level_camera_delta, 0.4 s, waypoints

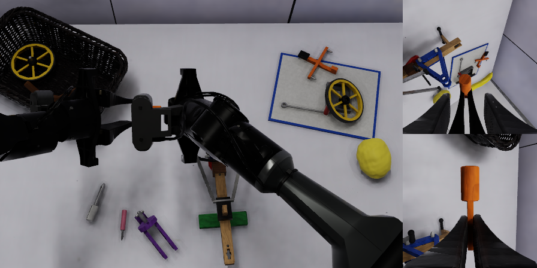R -43 734 366, -31 79 53, -1 -56 83, 4. L -123 702 346, 62 65 44, 3 -58 81, 30. Camera 931, 0 92 40, 100 0 0

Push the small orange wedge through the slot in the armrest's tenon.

R500500500500501500496 L509507505492497493501
